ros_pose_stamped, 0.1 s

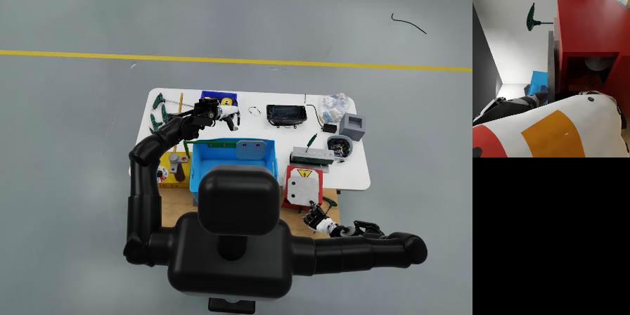R 304 -318 116, 96 27 1, 1 1 -100, 7, tips -40 134 182, -45 166 202, -47 126 145, -65 132 133, -87 137 128. L 531 9 321, -19 -58 -79, 98 -18 -9, 16, tips 36 111 196, 39 164 208, 41 119 149, 61 124 139, 84 127 136. Camera -169 -10 1284, 50 2 -87, 6 -100 2
right_pose: {position: {x: 0.3044, y: -0.3181, z: 0.1162}, orientation: {x: -0.559, y: 0.427, z: -0.428, w: 0.567}}
right_gripper: {position: 0.0066}
right_thumb: {thumb_x: -0.0400, thumb_y: 0.1338, thumb_z: 0.1818}
right_index: {index_x: -0.0446, index_y: 0.1660, index_z: 0.2015}
right_middle: {middle_x: -0.0465, middle_y: 0.1257, middle_z: 0.1450}
right_ring: {ring_x: -0.0650, ring_y: 0.1317, ring_z: 0.1328}
right_little: {little_x: -0.0874, little_y: 0.1368, little_z: 0.1284}
left_pose: {position: {x: 0.5311, y: 0.0092, z: 0.3209}, orientation: {x: 0.719, y: 0.615, z: -0.275, w: 0.171}}
left_gripper: {position: 0.0155}
left_thumb: {thumb_x: 0.0363, thumb_y: 0.1114, thumb_z: 0.1962}
left_index: {index_x: 0.0389, index_y: 0.1635, index_z: 0.2078}
left_middle: {middle_x: 0.0412, middle_y: 0.1192, middle_z: 0.1492}
left_ring: {ring_x: 0.0614, ring_y: 0.1240, ring_z: 0.1394}
left_little: {little_x: 0.0842, little_y: 0.1269, little_z: 0.1365}

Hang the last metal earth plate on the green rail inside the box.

right_pose: {position: {x: 0.3041, y: -0.3177, z: 0.1293}, orientation: {x: -0.560, y: 0.428, z: -0.427, w: 0.567}}
right_gripper: {position: 0.0000}
left_pose: {position: {x: 0.5312, y: 0.0093, z: 0.3209}, orientation: {x: 0.719, y: 0.615, z: -0.275, w: 0.171}}
left_gripper: {position: 0.0217}
left_thumb: {thumb_x: 0.0363, thumb_y: 0.1118, thumb_z: 0.1962}
left_index: {index_x: 0.0389, index_y: 0.1627, index_z: 0.2077}
